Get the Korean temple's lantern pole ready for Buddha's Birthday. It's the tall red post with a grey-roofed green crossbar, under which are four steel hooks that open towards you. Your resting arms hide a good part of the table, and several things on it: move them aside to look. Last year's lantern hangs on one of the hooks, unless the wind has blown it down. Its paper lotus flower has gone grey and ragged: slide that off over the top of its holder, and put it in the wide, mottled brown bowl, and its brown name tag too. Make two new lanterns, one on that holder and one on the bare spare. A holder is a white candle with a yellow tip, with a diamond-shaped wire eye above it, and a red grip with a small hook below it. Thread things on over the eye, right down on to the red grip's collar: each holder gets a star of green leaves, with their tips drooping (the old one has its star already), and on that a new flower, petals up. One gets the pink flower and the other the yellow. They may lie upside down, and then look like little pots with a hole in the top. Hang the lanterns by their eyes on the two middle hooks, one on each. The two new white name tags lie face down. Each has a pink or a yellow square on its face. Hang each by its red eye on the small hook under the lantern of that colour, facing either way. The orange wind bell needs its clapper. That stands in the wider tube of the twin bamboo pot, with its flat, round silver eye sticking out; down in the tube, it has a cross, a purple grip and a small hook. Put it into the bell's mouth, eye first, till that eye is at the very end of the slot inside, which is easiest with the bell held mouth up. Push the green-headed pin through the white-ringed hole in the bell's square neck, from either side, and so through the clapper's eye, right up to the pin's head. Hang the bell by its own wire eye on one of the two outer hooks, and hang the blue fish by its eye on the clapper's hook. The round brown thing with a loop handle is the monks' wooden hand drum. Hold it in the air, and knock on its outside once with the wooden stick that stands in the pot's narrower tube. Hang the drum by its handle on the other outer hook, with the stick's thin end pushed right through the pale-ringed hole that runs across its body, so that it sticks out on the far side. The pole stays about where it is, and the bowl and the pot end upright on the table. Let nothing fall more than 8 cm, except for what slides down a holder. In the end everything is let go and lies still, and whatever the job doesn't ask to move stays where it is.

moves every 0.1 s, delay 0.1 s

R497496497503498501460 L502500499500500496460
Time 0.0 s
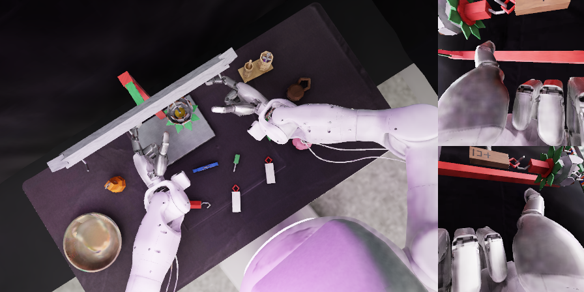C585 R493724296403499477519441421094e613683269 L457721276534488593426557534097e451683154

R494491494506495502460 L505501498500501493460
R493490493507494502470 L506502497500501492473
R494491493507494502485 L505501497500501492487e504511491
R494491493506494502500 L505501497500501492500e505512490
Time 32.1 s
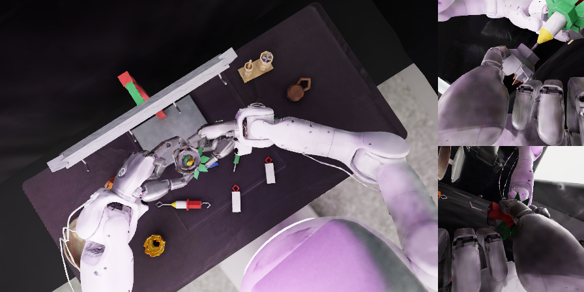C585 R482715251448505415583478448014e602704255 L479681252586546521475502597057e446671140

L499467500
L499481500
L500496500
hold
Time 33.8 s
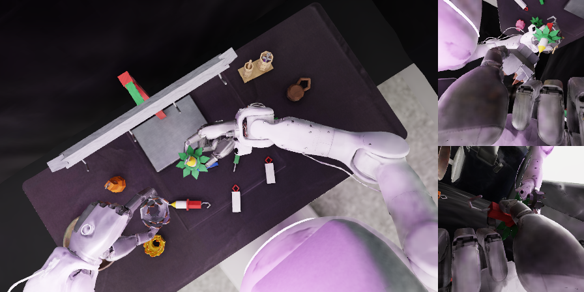C585 R482715251448505415583478448014e602704255 L462675224559579518490485598057e447649117

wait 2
L491510501498497501490e500500501
L467537502490490504490e498502504
L440570496481482508490e497503509
L421597479474478512490e496504511
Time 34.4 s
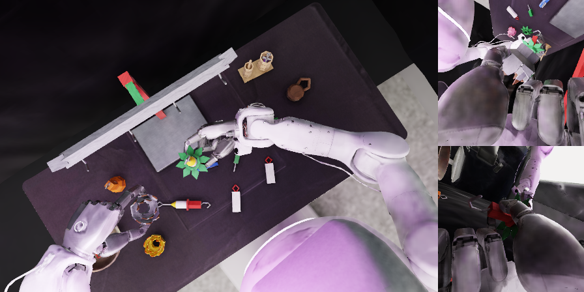C585 R482715251448505415583478448014e602704255 L447692223551585514475499597057e446649119

L411606457469477516490e496505512
L412601436467479518490e496505513
L421582425468483519490e497505511
L438556431474488516490e498504509
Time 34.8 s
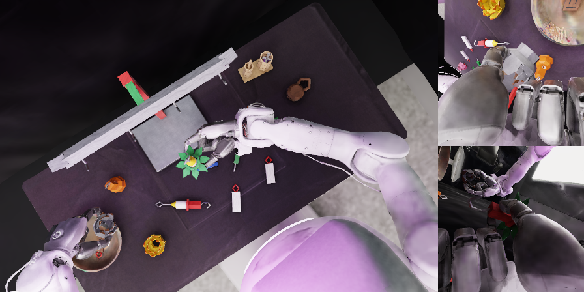C585 R482715251448505415583478448014e602704255 L408734197525595482442530576057e445651123

L464530455484493509490e499502506
L488510484494498504490e499501502
L499502498
hold
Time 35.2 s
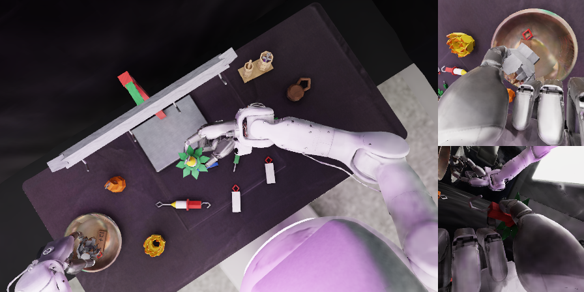C585 R482715251448505415583478448014e602704255 L399741185519593470435535568057e444652125

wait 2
L500504500
L500507500
L500508500
L500507500
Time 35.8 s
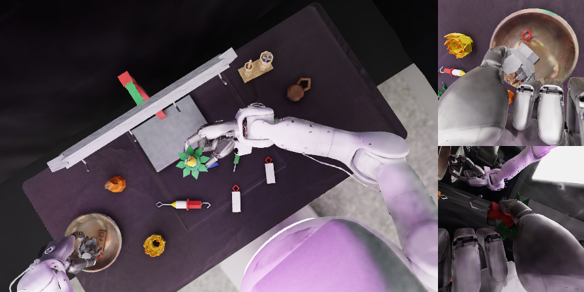C585 R482715251448505415583478448014e602704255 L399744185519593470435535568057e444653126

L500506500
L500506500
L500505500
L500504500
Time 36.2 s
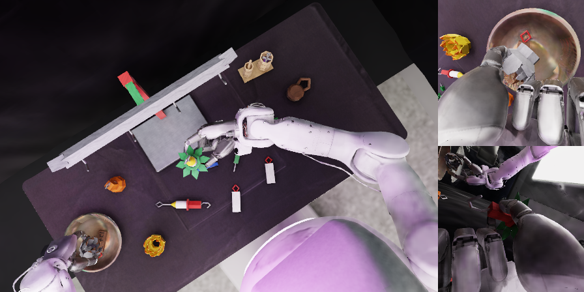C585 R482715251448505415583478448014e602704255 L399746185519593470435535568057e444653127

L500504501
L501504501
L501504500
L500504500
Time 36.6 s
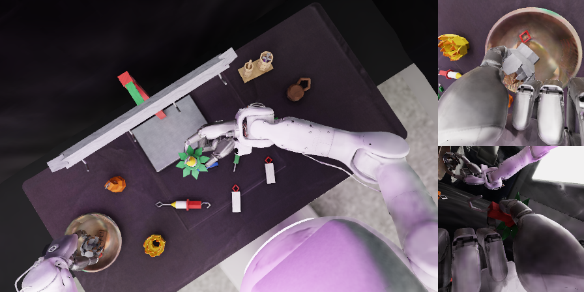C585 R482715251448505415583478448014e602704255 L399748185519593470435535568057e444654128

L500504500
L500504500
L500503500
L500503500
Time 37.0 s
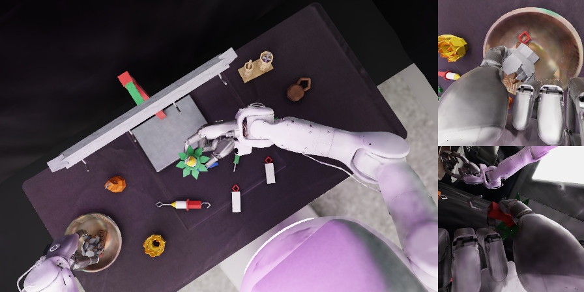C585 R482715251448505415583478448014e602704255 L399749185519593470435535568057e444655129

L500504500
L501504500
L500504500
L500503501
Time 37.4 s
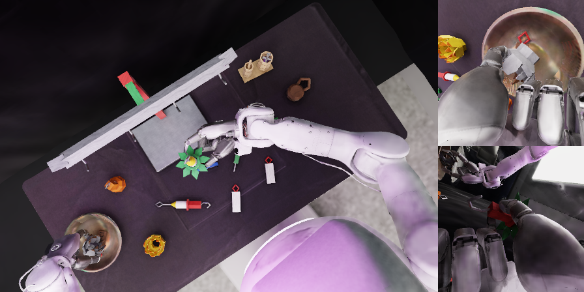C585 R482715251448505415583478448014e602704255 L399751185519593470435535568057e444655129

hold
hold
hold
hold
L500500500500500500528
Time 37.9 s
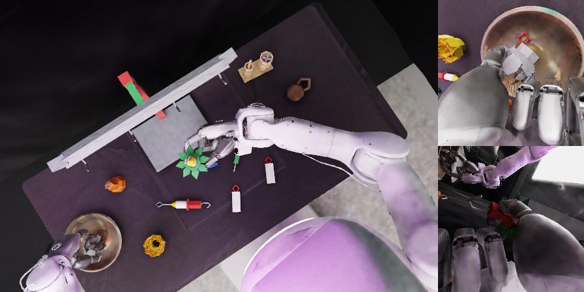C585 R482715251448505415583478448014e602704255 L399751185519593470435535568057e444655130

L500500500500500500528
L500500500500500500516
hold
hold
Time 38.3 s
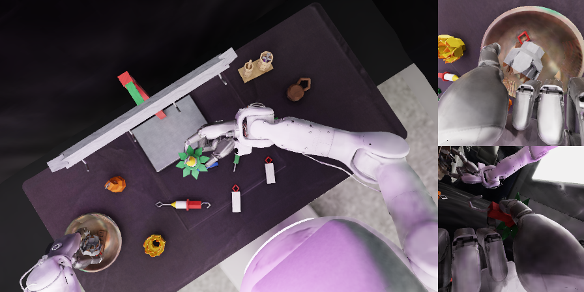C585 R482715251448505415583478448014e602704255 L399751185519593470435535568079e444655130

hold
hold
hold
hold
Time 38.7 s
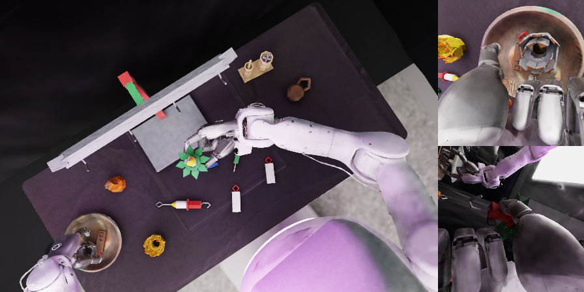C585 R482715251448505415583478448014e602704255 L399751185519593470435535568079e444655129

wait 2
L494490499
L488480499
L495477503501501501500
L504477507
